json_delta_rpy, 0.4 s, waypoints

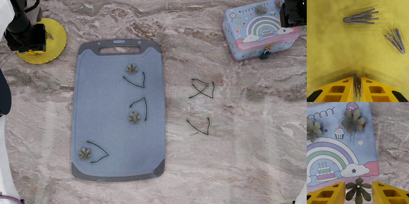R 505 -342 125, 25 2 -97, 9 -100 0, 29. L 488 340 16, 4 0 -100, 10 -100 0, 8. Camera -1 -10 871, 36 2 -93, 1 -100 -2

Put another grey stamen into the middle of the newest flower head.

{"right": {"position": {"x": -5.9, "y": 0.3, "z": 27.5}, "rotation": {"roll": 0.0, "pitch": -1.2, "yaw": 0.0}, "grip": 0.26}, "left": {"position": {"x": -6.1, "y": -0.2, "z": 16.4}, "rotation": {"roll": 0.0, "pitch": 0.5, "yaw": 0.0}, "grip": 0.04}}
